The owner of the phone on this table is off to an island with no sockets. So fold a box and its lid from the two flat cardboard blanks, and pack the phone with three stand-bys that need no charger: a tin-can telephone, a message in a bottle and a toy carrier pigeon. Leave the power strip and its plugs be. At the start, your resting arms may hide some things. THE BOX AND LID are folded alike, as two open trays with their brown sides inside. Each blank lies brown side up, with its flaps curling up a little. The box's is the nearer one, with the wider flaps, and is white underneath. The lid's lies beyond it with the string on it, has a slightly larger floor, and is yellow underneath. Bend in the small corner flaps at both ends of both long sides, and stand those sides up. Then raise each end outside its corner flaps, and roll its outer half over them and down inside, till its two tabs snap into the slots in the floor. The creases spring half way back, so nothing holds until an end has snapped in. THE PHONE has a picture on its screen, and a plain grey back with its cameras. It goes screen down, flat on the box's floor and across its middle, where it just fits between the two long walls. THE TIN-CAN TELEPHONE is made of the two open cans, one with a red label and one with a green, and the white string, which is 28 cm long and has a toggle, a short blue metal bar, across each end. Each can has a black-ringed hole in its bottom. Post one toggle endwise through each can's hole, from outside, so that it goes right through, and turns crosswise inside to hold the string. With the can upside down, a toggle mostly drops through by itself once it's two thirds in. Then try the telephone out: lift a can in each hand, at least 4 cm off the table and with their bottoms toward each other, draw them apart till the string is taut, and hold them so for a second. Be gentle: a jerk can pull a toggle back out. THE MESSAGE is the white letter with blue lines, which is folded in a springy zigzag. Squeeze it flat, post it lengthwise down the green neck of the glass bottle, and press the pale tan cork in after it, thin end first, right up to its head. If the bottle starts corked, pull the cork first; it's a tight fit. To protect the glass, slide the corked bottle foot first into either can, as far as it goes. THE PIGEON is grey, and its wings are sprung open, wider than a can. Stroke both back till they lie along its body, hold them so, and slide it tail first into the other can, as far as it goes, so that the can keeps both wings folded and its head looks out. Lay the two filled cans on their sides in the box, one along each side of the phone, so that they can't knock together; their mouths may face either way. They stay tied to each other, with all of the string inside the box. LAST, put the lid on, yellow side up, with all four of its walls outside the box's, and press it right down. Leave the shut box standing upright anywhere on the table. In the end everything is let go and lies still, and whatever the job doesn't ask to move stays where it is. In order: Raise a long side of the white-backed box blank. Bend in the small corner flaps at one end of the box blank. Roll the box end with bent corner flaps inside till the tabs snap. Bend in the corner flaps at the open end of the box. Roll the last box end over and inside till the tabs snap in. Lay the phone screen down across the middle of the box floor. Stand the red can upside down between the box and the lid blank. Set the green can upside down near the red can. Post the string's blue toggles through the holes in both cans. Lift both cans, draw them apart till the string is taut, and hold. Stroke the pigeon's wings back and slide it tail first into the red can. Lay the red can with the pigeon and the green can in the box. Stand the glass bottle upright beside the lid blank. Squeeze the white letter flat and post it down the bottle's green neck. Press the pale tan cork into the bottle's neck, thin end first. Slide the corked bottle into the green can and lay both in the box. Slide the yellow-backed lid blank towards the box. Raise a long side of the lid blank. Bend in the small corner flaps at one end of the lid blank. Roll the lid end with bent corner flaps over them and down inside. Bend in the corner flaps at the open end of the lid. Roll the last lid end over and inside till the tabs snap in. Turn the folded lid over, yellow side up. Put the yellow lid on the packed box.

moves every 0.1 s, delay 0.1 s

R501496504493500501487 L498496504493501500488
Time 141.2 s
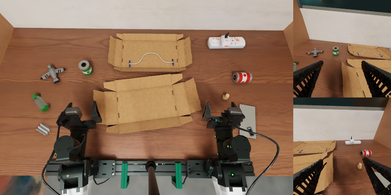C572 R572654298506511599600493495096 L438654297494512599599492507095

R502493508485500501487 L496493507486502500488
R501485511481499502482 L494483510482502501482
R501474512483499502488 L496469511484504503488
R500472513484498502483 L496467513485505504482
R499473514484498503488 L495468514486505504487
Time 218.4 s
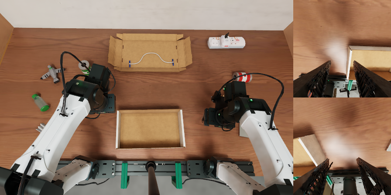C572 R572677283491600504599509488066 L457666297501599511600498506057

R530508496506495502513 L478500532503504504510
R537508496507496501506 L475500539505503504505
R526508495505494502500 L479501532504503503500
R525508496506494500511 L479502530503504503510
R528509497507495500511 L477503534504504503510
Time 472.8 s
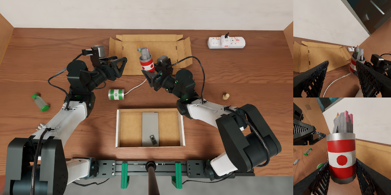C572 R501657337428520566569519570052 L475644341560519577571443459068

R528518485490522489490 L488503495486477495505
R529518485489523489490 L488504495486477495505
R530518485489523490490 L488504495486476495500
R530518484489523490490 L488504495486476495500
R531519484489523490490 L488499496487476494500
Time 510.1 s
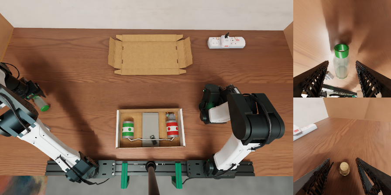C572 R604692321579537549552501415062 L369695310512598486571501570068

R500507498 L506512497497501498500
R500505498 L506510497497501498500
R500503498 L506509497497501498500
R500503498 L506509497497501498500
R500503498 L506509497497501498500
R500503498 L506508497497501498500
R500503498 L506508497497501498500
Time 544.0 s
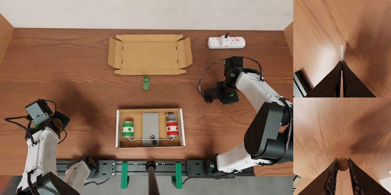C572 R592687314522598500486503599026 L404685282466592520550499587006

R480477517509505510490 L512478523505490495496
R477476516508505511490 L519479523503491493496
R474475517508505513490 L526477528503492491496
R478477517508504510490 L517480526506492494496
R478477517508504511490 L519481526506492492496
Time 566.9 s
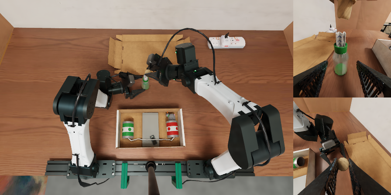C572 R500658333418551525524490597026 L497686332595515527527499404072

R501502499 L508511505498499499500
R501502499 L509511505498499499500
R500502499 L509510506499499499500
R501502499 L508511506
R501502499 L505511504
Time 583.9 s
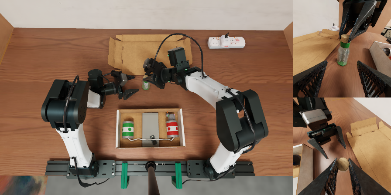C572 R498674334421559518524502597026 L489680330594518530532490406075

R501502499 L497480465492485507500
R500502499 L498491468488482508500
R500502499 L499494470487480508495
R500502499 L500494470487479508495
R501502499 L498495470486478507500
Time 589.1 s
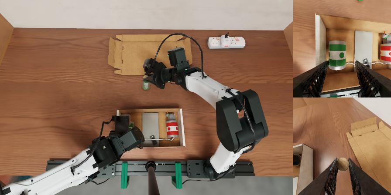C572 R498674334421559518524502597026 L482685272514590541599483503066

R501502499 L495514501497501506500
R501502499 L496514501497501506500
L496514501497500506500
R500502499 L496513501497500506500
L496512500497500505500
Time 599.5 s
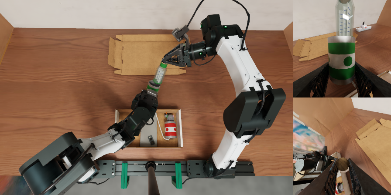C572 R516637336408540496521555581026 L506669314537534587591504460052

R497481499503500505490 L497500501
R498483499503500505490 L497500501
R498484499503500505490 L497500501
R497484499503499504490 L497500501
R497484498502499504490 L497500501
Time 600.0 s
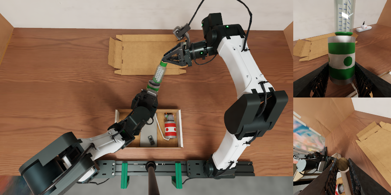C572 R516636336408539497520554582026 L506669314537534587592504460052

R498484499502499504490 L497500501
R497481500504499505490 L498500501
R496477501505499507490 L498500500
R497480501505499506490
R498484500503500504490
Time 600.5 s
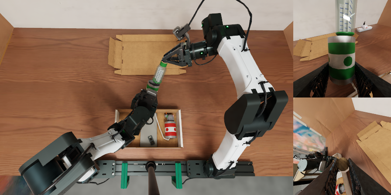C572 R516636335408538496520555581026 L506669314536533587592504461052

R498486500503500503490
R498486500503500503490
R498486500503500503490
R498486500504500503490
R499486500504499503490
R499486500503499503490
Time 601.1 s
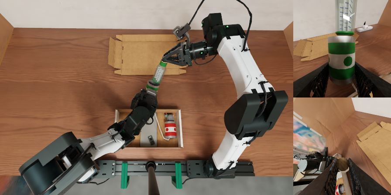C572 R516636336408538497520555581026 L505669314535533587592505461052

R499486500503499503490
R498486501504499503490
R498486502505499503490
R498486502505500503490
R498485502505500503490
R498486501504500503490
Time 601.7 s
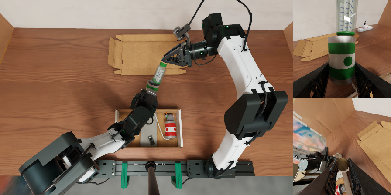C572 R516636335408538497520555581026 L505669314535533587592505461052

R498486500503499503490
R498486500503499503490
R498486500503500503490
R498486501504500503490
R499486500503500503490
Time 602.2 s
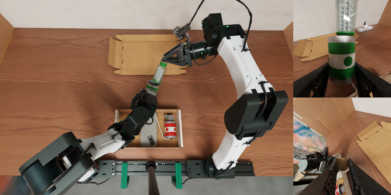C572 R516636335408538497520555581026 L505669314535533587592505461052

R499486500503500503490
R499486500504499503490
R498486500504499503490
R498486500504499503490
R498486501504499503490
R499486501504500503490
R498486501504500503490
R498486500503499503490
R498486500503499503490
R498483501505499504490
R498480502506499505490
R498483501505499504490
R498486500504499503490
R498486500504499503490
R498486501504499503490
R498486501504499503490
R498486501504500503490
R498486501504500503490
R498486500504500503490
R499486500504499503490
R499486500503499503490
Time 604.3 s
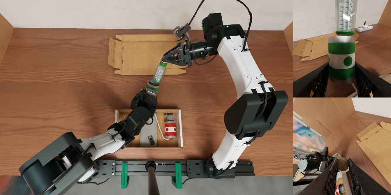C572 R516636336408538497520555581026 L505669314535533587592505461052

R498486500503499503490
R498486501504499503490
R498486502505499503490
R498486502505500503490
R498486502504499503490
R498486501504500503490
R498486501504500503490
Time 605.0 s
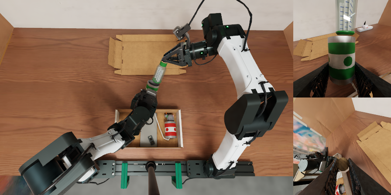C572 R516636335408538496520556581026 L505669314535533587592505461052

R498486501503500503490
R499486499503499503490
R499486500503499503490
R498486500504499503490
R498486501505499503490
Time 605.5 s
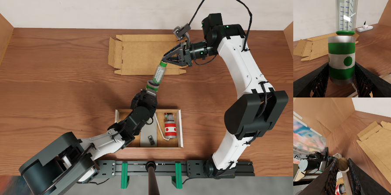C572 R516636335408538496520556581026 L505669314535533587592505461052

R498486501504500503490
R498486501504500503490
R499486501504500503490
R499486500503500503490
R498486500503499503490
R498486500503499503490
R496488500502499502490
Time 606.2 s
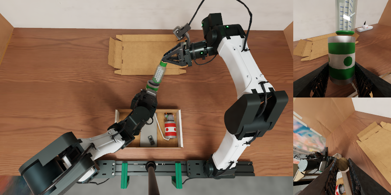C572 R516636335408538497520555581026 L505669314535533587592505461052

R494490500502499502490
R494490500501499501490
R492493499499499501490
R490495500499499500490
R492494501
R494494501
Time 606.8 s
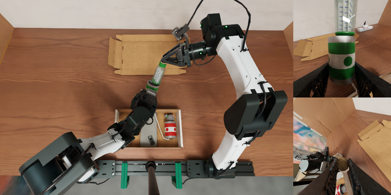C572 R514636334408539495520557580026 L505669314535533587592505461052

R496494502
R496493503
R496493502
R495493503
R496493503
R496493502
R496493502
R496493503
R496493502
R495493503
R495493503
R496493502
R496493502
R496493502
R495493502
R495493502
R496493502
R496493502
R497493503
R497493503
R497493503
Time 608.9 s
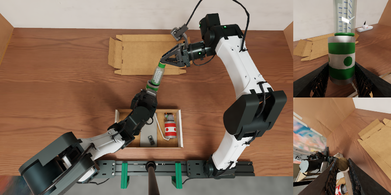C572 R514636334408539495520558579026 L505669314535533587592505461052

R497494503
R497495502
R497495503
R497496502
R497496501
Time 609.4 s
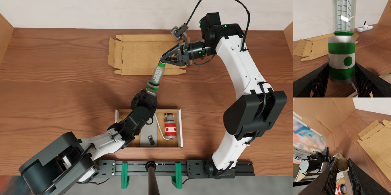C572 R514635335408539495520557580026 L505669314535533587592505461052

R497497501
R497497501
R497497501 L503500499
R497497501 L505501497
R497497501 L505501498
R497497501 L504501498
R498498501 L503501500
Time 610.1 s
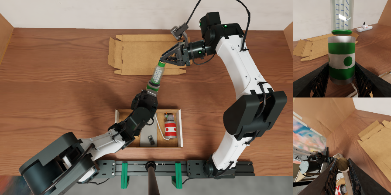C572 R514634335408539495520557580026 L506669314536533587592505461052

L502501500
L502501500
L502501500
L502501500
L502501500
L502501501
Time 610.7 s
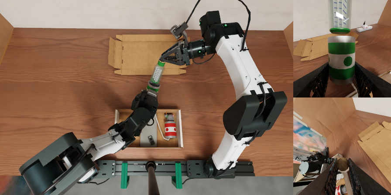C572 R513634335408539496520556580026 L506669313535533588592505461052

L501501501
L501501501
L502501501
L502501501
L502502501
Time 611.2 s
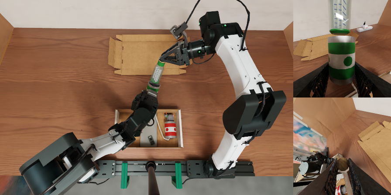C572 R513634335408538495519557580026 L506669313535533588592505461052

L502501501
L502502501
L502502501
L502502501
L502501502
L502502501
L502502501
L502501502
L501502502
L501501502
L501502501
L502501502
R500503500497500499490 L501502502
R500506500495500499490 L501502502
R499509500494500499490 L501502502
R499510500494500499490 L501502502
R498508500495500499490 L502502501
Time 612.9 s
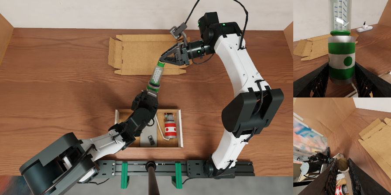C572 R513636335408538493520561577026 L506669313535533588592505461052

R497507500496500499490 L502500501
R497507500495500499490 L502499502
R497507499495500499490 L502498502
R497508499495500499490 L502498502
R497509499495500499490 L502498502
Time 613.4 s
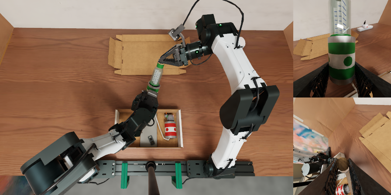C572 R513639335408539491520566573026 L506670313535534588592505461052

R497508499495500499490 L502498502
R497509497496499499490 L502498502
R497508495 L502498502
R497507495 L502498502
R497508493500500500490 L502498502
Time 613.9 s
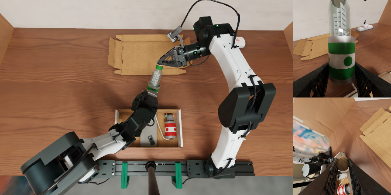C572 R512641335408539489520568570026 L506670313535534588592506461052

R497510491 L502497501
R498506489 L501497501
R498500488502499500490 L502496501
R499498488504499500490 L502496501
R499497488505499500490 L502496501
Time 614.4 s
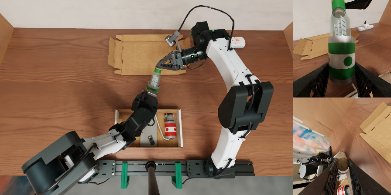C572 R511646333408538488520571568026 L506670313534534588592505462052

R498498488505499500490 L502496501
R498499488504499500490 L502496501
R498499488503499500490 L502496501
R498501488503499500490 L502496501
R498500488504499501490 L502497500
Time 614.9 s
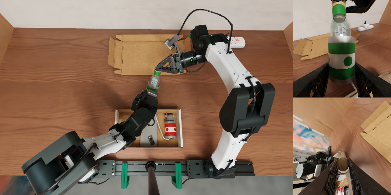C572 R510648331408537488519569570026 L506670314534534588592505462052

R499500488504499500490 L502497500
R498501488504499500490 L502497500
R498502487504499500490 L502497500
R498501488504499500490 L501498500
R498502488503499499490 L501498500
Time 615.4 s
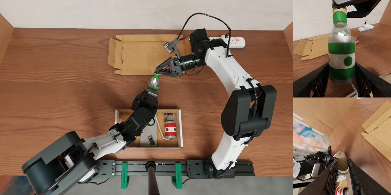C572 R510650329407536489517567572026 L506670314534534588593505462052

R498503487 L501498500
R498504487 L501498500
R497506485502499499490 L501497500
R496509484 L501497500
R496509484 L501496500
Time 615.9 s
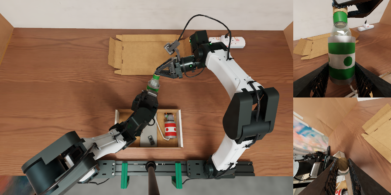C572 R510650328407535491517564575026 L506671314533535588593506462052

R496509485 L502495500
R496509486498498498490 L502495500
R496509487498498498490 L502495501
R496509487498498497490 L502495501
R496509487498498497490 L502495501
R496509487498498497490 L502495501
R496509488499498497490 L502495501
R496508488499498498490 L502495501
R496509488499498498490 L502495500
R496509487498499497525 L502495500
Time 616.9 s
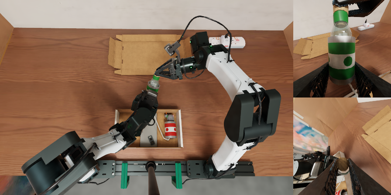C572 R510650328406534491516564575026 L506671314533535588593506462052

R496509487498499497525 L502496500
R497508489499499497515
R501504494 L496504499
R502504495 L496505499
R502504495 L495505499
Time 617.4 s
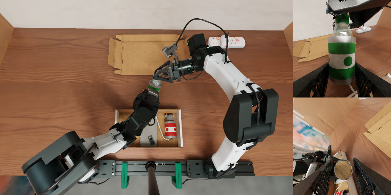C572 R508651326407534489515566574050 L508668314537532587592503460052

R502504495 L495505499
R502504495 L495505499
R502504495 L495505498
R502502496 L495505498
R502501496 L495504499
R502501496 L495504499
R502501496 L495504499
R502501496 L495504499
R502501496 L495504499
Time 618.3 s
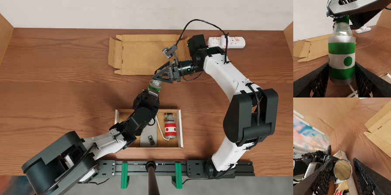C572 R508652325407534489515566573050 L508668314537532587592503460052

R502500498 L495504499
R501500498 L496504499
R501500498 L496502499
R501500498 L496502499
R501500498 L496502499
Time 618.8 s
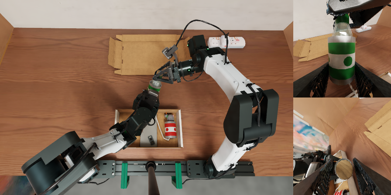C572 R508652325407534489515566574050 L507669314536533587592504460052

R501500498 L496501499
L496501500
L496501500
L496502500
L497502499
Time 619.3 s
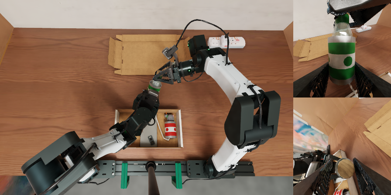C572 R508652324407536490517565574050 L507669314536533587592504460052

L497502499
L496502500
L496502500
L496502500
L496502500
L496502499
R514496503 L497502499
R529491505499501500500 L497502499
R539486512 L496502500
R533490519508501501500 L496502500
